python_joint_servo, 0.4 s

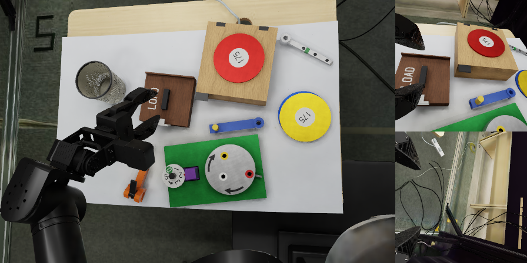R joints 8 -8 -19 -116 11 44 43, 486 -335 195, 79 22 -57, 27 -96 0, 92. L joints 36 37 33 -87 -34 -45 -43, 285 446 130, 52 -37 -77, -82 4 -58, 56. Camera 147 216 865, 10 17 -98, 3 -99 -17
right.servo_j([0.133, -0.132, -0.332, -2.025, 0.188, 0.773, 0.742])
right.gripper.move(0.092)
left.servo_j([0.624, 0.644, 0.584, -1.525, -0.598, -0.779, -0.753])
left.gripper.move(0.056)

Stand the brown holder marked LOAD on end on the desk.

left.servo_j([0.606, 0.724, 0.567, -1.539, -0.850, -0.896, -0.616])
left.gripper.move(0.052)
